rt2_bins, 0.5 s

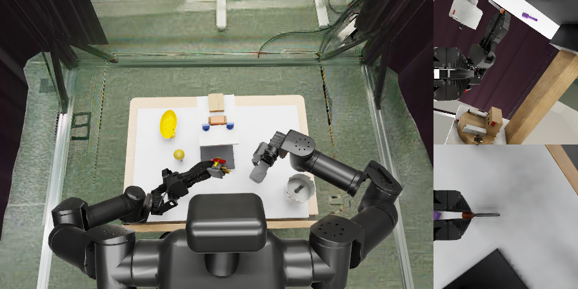R 371 -172 51, 3 6 -100, 56 83 7, 11. L 328 18 188, 39 -88 26, 39 42 82, 12. Camera 3 16 1334, 34 -1 -94, -2 -100 1

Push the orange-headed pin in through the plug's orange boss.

0 103 144 144 172 154 81 255 128 126 127 128 128 127 255
